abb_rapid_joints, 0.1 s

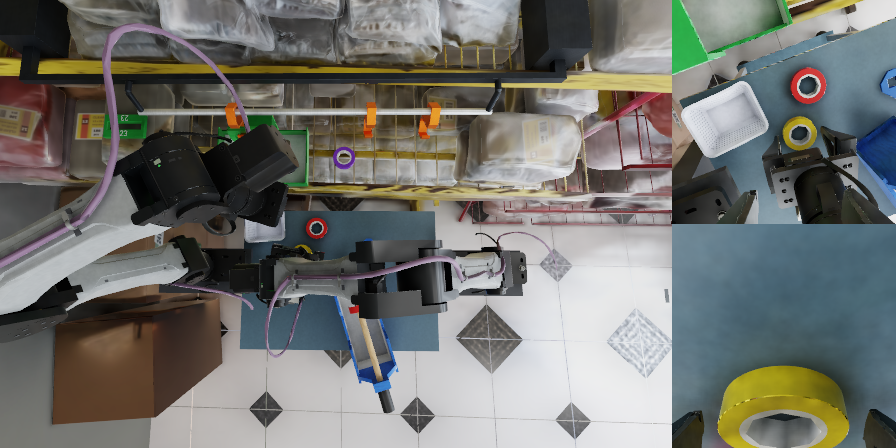R joints 93 134 89 -49 15 -77, 24 94 -39, 26 -5 -96, 17 99 0, 66. L joints -61 70 72 -80 0 -43, 110 117 215, 10 -17 -98, -31 -94 13, 34. Camera 0 -4 775, 13 2 -99, 1 -100 -2
T_ROB_R: MoveAbsJ [92.5,133.7,88.7,-48.7,15.0,-76.9], vmax, fine, tool0;
T_ROB_R: g_MoveTo 66.5;
T_ROB_L: MoveAbsJ [-60.6,70.1,72.2,-80.3,-0.1,-43.0], vmax, fine, tool0;
T_ROB_L: g_MoveTo 33.6;

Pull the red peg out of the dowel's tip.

T_ROB_R: MoveAbsJ [92.7,130.9,89.7,-52.5,15.0,-76.8], vmax, fine, tool0;
T_ROB_R: g_MoveTo 68.1;
T_ROB_L: g_MoveTo 34.3;
